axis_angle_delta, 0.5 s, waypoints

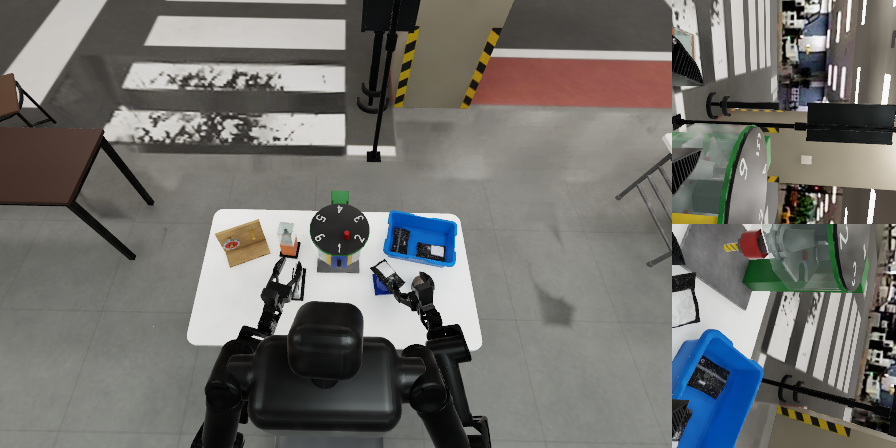R 396 -279 249, 88 27 -39, 34 -93 11, 94. L 416 141 305, 96 -27 0, -27 -96 1, 49. Camera -106 -16 1473, 51 0 -86, 2 -100 1

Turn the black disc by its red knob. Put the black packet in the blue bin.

right position: 2.7 2.0 -8.4; rotation: -0.25 0.87 0.42 31.9
left position: 3.3 -10.2 4.8; rotation: 0.29 0.49 -0.82 21.8; gripper: 4.8
